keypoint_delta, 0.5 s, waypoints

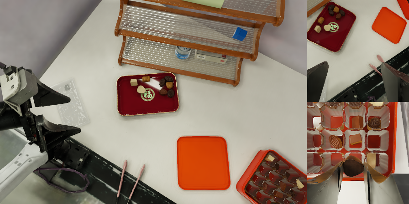R 395 680 -156, 46 69 56, 77 0 -64, 31. L -193 442 96, 84 44 33, 46 -24 -86, 86. Camera 761, 0 96 27, 100 0 0

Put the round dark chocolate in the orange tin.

R502516503503500496495501502
